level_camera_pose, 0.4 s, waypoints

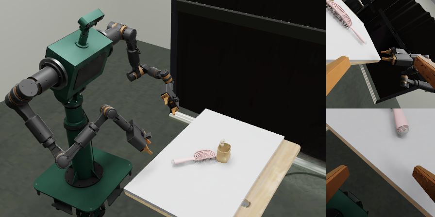R -69 1220 1442, 61 79 7, 12 -1 -99, 72. L 39 1174 1718, 0 0 -100, -52 -85 1, 72. Base. Camera 1306, 0 56 83, 100 0 0
R483805611561579507512499401072 L510793679500500400448415501072 B500500500

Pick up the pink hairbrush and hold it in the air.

L510793679499500400448415501072 B518490512
